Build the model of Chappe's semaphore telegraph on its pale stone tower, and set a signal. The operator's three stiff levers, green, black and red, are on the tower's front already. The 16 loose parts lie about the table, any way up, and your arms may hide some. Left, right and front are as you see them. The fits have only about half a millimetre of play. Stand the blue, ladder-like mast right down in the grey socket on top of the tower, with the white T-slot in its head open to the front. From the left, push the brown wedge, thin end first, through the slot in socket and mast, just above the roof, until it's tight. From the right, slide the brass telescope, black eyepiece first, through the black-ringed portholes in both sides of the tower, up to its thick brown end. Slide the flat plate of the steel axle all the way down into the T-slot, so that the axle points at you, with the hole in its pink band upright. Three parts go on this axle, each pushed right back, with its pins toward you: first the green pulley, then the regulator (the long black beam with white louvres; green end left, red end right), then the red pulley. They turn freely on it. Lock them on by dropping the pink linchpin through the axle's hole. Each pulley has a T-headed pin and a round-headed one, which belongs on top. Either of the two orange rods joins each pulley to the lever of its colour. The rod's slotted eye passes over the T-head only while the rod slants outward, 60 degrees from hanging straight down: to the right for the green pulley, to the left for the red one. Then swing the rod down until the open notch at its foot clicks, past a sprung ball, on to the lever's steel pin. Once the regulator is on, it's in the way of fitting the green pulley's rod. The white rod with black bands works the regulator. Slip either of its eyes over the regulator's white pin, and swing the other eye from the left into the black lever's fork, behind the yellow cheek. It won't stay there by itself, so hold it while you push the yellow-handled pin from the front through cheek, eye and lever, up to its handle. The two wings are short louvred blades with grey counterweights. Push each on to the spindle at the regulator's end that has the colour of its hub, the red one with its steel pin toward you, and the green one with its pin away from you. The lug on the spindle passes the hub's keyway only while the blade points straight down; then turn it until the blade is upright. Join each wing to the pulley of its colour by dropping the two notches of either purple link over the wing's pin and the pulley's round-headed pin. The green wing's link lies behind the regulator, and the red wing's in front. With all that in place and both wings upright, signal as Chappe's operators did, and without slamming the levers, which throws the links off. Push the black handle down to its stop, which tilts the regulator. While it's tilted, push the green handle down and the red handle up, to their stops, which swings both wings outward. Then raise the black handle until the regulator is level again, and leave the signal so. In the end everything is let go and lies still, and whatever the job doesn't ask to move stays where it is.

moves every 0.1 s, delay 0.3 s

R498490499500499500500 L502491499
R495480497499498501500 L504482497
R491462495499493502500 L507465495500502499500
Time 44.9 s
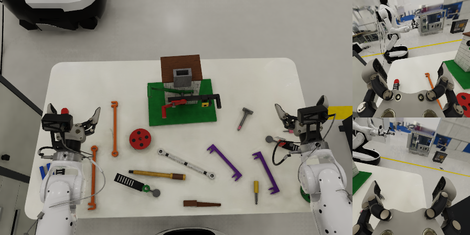C567 R592682341487496599597481512126e605681201 L425673333503491600599514498126e424680193

R489452494498490503500 L510456493499504499500
R490443493499490503500 L512446492498510498500
R488441493499491503500 L513445492497514497500
R488440493499492502500 L510442492497513497500
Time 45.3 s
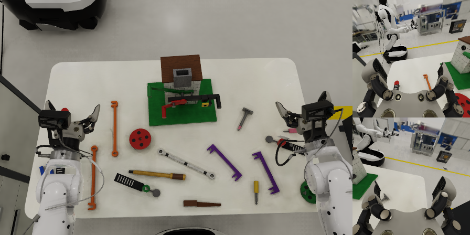C567 R589672339480499598597484519126e608679202 L428664332505493600599513496126e423679193

R488439493500491502500 L511442492497512497500
R488440493500491502500 L512442492498512497500
R489441493499492502500 L512441492498513497500
R487441493499492502500 L511442493497514497500
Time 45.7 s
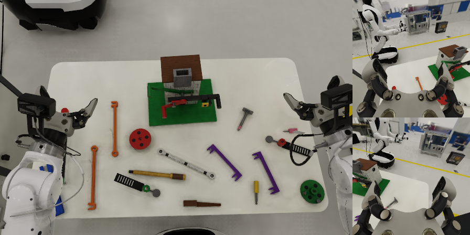C567 R584650336467501594594489533126e614676206 L433644329523498597597506477126e415675197

R488440493500491502500 L510441493497514497500
R489444493500490503500 L508448494499508498500
R491449494499490503500 L507453495501503500500
R494463496499494502500 L507466495
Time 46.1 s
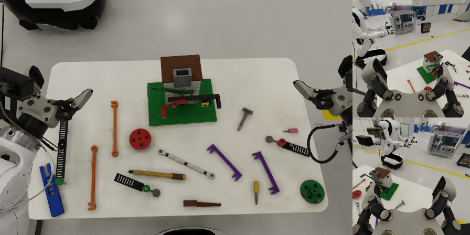C567 R579627333455503589589494545126e620671217 L438622326542502591591498458126e407668207

R496473498 L506475496
R497489499 L504488498
R500496500 L503495499
hold
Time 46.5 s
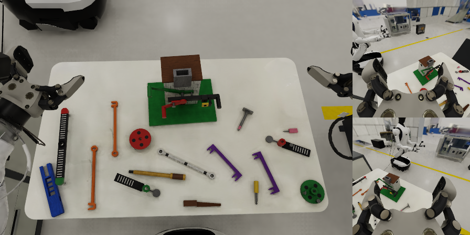C567 R576609331446502584584498554126e624664228 L441606324547502588588498453126e402662216

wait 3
L495496497497499500500
L488492494495498500500
L485490493491496501500
L486493494486495501500
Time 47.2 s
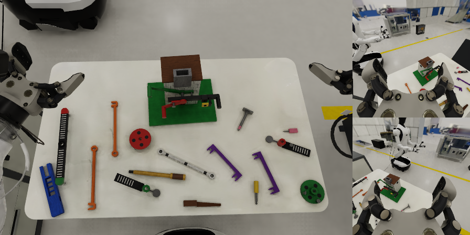C567 R575607331446502584584498555126e624663230 L441604324547503588588497453126e401660217

L486495494484494501460
L485498494483493501460
L483501492483494502460
L482502492483494502460e480458494
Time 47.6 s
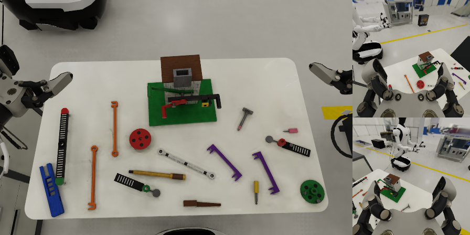C567 R575607331446502584584498555126e624663230 L436602321542518589591490460121e396652219

L480506492482493501464e480456488
L478511491482493501478
L478516490482493501492
L478518490482493501500e492473492
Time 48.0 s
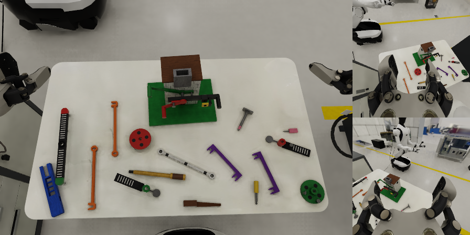C567 R575607331446502584584498555126e624663230 L430603318534541585594482471064e389638219

L479522490483494501500e493475489
L476527489482493501500
L486518494489496500500
L487517495491496501500
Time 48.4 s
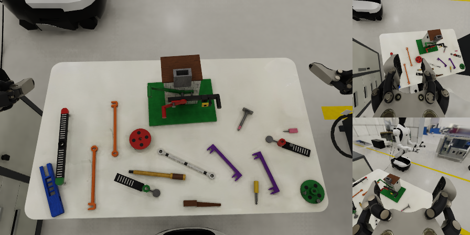C567 R575607331445502584584498555126e624663230 L422610313526563574596477486050e385626216

L483525492488495501500e496481487
L484523493488496501500
L485524494489496501500
L485528492488495500500
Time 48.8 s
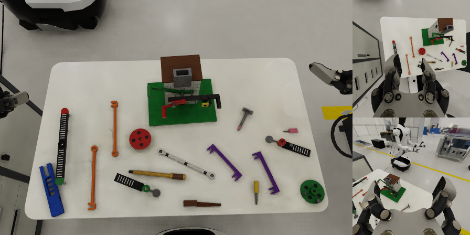C567 R575607331445502584584498555126e624663230 L416619310521575562597476496050e384621213

L484529492488495500500
L484529493489495501500
L485531493489496501500
L485533492488496501500
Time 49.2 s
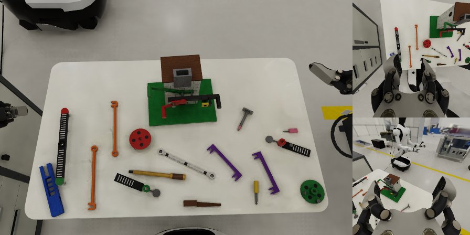C567 R575607331445502584584498555126e624663230 L411630307518585549597476506050e383615210

L490520495492497500500
L491519495493497500500
L489527495491496501500
L487535493488496501500
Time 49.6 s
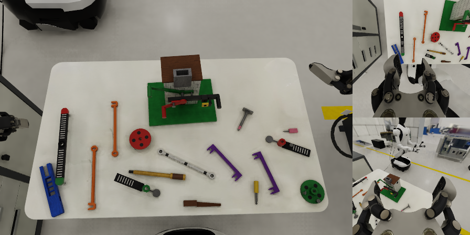C567 R575607331445502584584498555126e624663230 L405643304515592536597479515050e383612209

L492522496493498500500
L492521496493497500500
L490528495491496501500
L488537493488496501500
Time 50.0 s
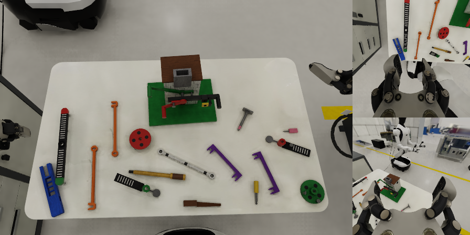C567 R575607331445502584584498555126e624663230 L402653301513596525596481522050e383611211

L492525495492498501500
L492525495493498501500
L491530495491497500500
L490538493488496500500
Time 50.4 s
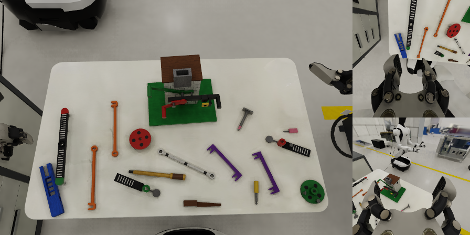C567 R575607331445502584584498555126e624663230 L398664299512598514595485528050e384611214

L493525496492497501500
L493525495492497501500
L492531495490496501500
L491538492488496501500e509499523
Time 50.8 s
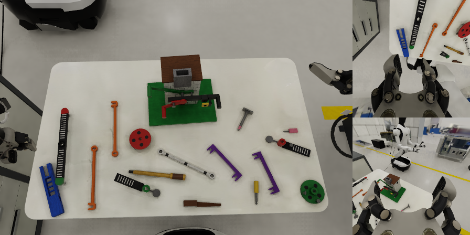C567 R575607331445502584584498555126e624663230 L395675298511599502593489534050e385612219

L494525495492498500500e507495516
L491523496493497501500
L491529498492497501500
L491537494490497501500
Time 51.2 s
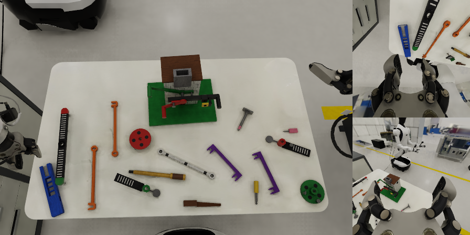C567 R575607331445502584584498555126e624663230 L393687295512599489592493539050e387613226

L494525495494497501500
L495521496
L496521498e504501507
L497522497e505501508
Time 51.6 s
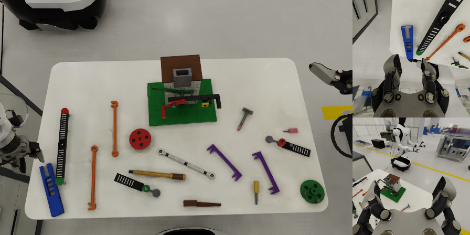C567 R575607331445502584584498555126e624663230 L391698294512597479590498543050e390614233

L495517498
L496513499
L497510498
L498509499
